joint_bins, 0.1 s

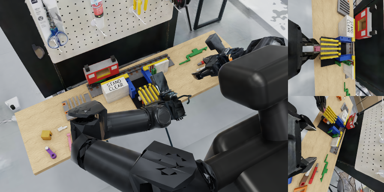R joints -5 -32 6 -129 -40 77 -2, 457 -199 239, 63 32 -71, 46 -89 0, 91. L joints -65 30 -108 -109 113 -10 74, 415 28 161, 57 1 -82, 0 -100 -1, 20. Camera -75 335 1080, 50 -26 -83, -45 -89 0

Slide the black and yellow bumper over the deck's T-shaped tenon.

128 128 128 128 128 128 128 220 128 128 128 127 128 128 128 0
